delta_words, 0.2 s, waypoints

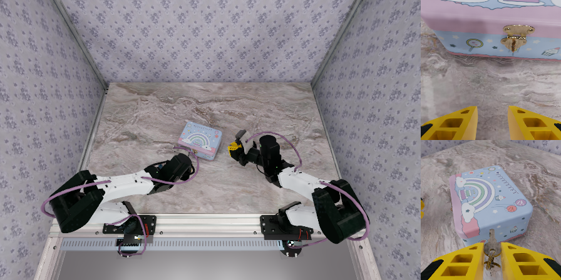R 87 818 444, -75 36 55, 61 7 79, 13. L -110 891 400, 22 72 65, 96 -3 -29, 25. Camera 945, 0 86 50, 100 0 0

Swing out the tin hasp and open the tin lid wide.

R close 13 L right 25 up 16 away 22 tipaway 16 cw 1 tipright 6 open 1
